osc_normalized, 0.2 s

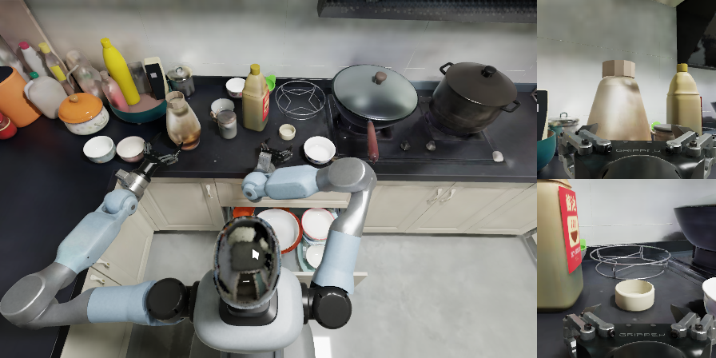R 661 -100 40, 91 -33 -24, -34 -94 0, 93. L 577 317 144, 88 -45 16, -45 -89 -1, 99. Camera -157 -27 980, 55 -2 -83, 1 -100 3

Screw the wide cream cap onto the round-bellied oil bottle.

[-0.002, -0.003, -0.003, 0.000, 0.000, 0.000, -0.78, 0.034, 0.047, 0.028, -0.025, -0.043, -0.033, -0.93]
